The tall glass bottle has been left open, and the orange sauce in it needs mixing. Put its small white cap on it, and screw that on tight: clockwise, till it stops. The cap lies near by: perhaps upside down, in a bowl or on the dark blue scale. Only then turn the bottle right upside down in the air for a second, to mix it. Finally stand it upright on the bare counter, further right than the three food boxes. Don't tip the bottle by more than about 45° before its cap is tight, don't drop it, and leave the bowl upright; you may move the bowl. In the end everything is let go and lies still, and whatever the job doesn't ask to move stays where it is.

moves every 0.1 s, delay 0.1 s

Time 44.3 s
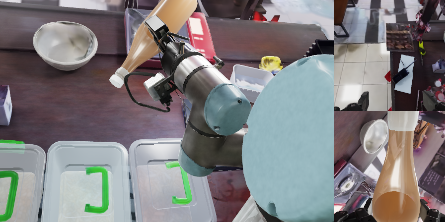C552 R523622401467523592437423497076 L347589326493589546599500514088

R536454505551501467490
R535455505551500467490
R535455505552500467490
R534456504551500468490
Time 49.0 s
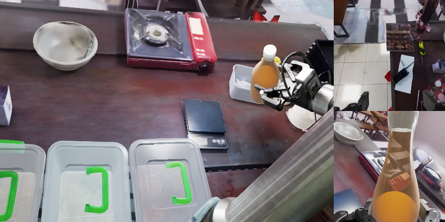C552 R606655409454550574559455567076 L347589326493589546599500514088

R538555500473500539490
R527556500482500528490
R517557500489500517490
R510551500494501510490
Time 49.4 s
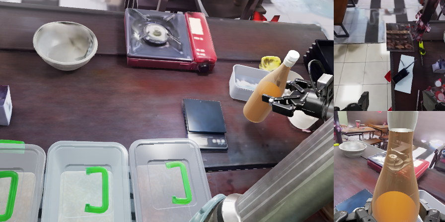C552 R615670409437548561568496573076 L347589326493589546599500514088

R506546500497501505490
R503535500
R503525501
R502517501
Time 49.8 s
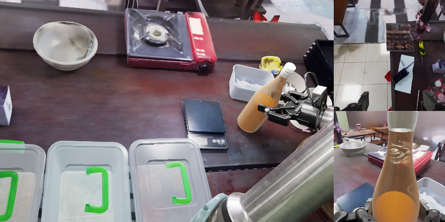C552 R616681409436548560568501573076 L347589326493589546599500514088

R501512501
R501508501
R501505501
R501504500
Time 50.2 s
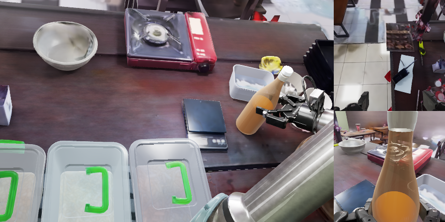C552 R617683410436547560569500573076 L347589326493589546599500514088

R500504499
R500504499
R500504499
R500504499
R500504499
R500504499
R500504499
R500504499
R500504499
R500504499
R500504499500499500514
R500504499500499500512
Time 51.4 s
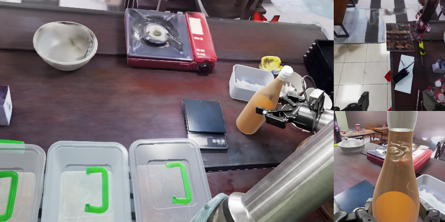C552 R617683410436547561569500573076 L347589326493589546599500514088

R500504499500499500512
R500504498500500500512
R500502499500500500509
hold
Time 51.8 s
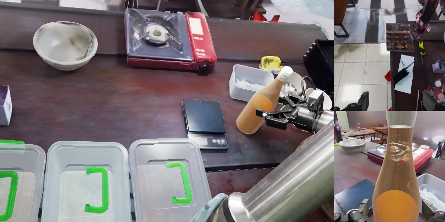C552 R617684409435547560568500573088 L347589326493589546599500514088

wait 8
R503498498
R505496495
R514490487
R521484480
R531477471
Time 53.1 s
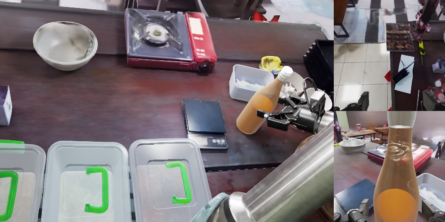C552 R619683407435547560568500573088 L347589326493589546599500514088

R537472465
R535473466
R531475470
R522482479
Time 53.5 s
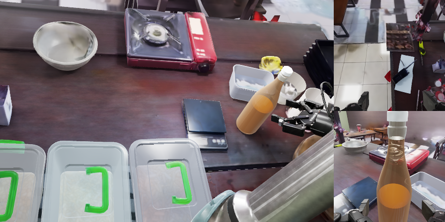C552 R627677400436547560568500573088 L347589326493589546599500514088

R514488487
R508493493
R504496496
R502498498
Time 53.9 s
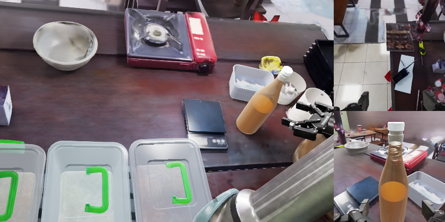C552 R630674397436547560568500573088 L347589326493589546599500514088

hold
hold
R498501502
R498501502
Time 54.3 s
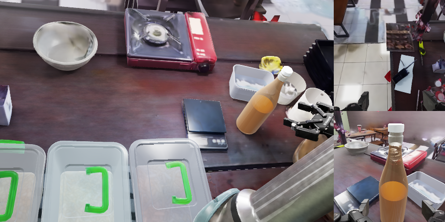C552 R631673396436547560568500573088 L347589326493589546599500514088

R498501502
R498501501
R498501501
hold
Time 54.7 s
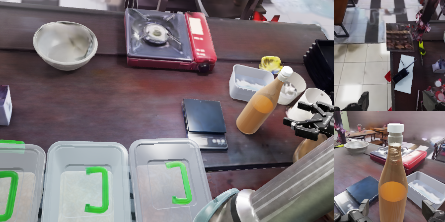C552 R631674397436547560568500573088 L347589326493589546599500514088

hold
hold
hold
hold
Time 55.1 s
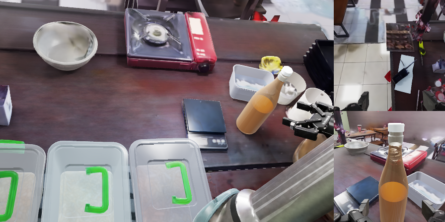C552 R630674397436547560568500573088 L347589326493589546599500514088

hold
hold
hold
hold
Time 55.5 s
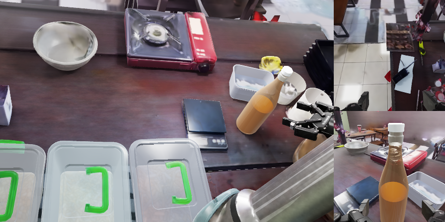C552 R630674397436547560568500573088 L347589326493589546599500514088

hold
hold
hold
hold
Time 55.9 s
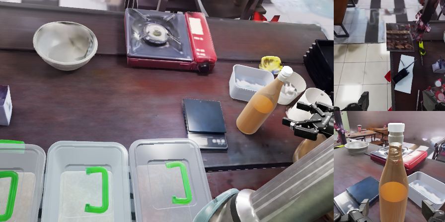C552 R630674397435547560568500573088 L347589326493589546599500514088

done
